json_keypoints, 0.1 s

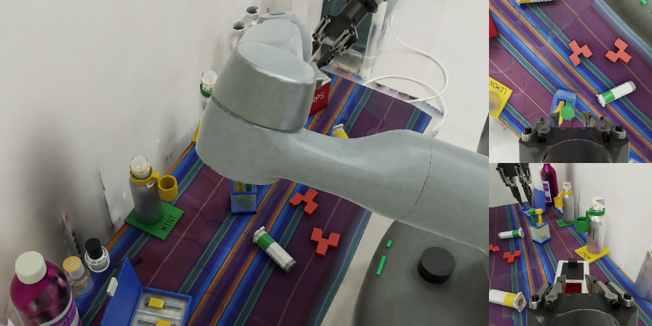R 489 -306 116, 29 83 -48, 93 -36 -4, 31. L 457 18 153, 12 0 -99, -71 70 -8, 35. Camera 141 676 1068, 29 -55 -78, -89 -46 0
{"right": {"points": [453.5, -405.3, 173.3, 465.3, -296.9, 117.1, 512.5, -314.9, 115.0]}, "left": {"points": [442.8, 18.3, 272.1, 437.3, 37.6, 150.7, 476.3, -1.0, 155.3]}}

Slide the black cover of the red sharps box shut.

{"right": {"points": [447.7, -391.8, 182.0, 462.4, -286.5, 120.6, 509.6, -306.5, 119.1]}, "left": {"points": [443.0, 18.3, 271.9, 437.4, 37.7, 150.5, 476.5, -1.0, 155.1]}}
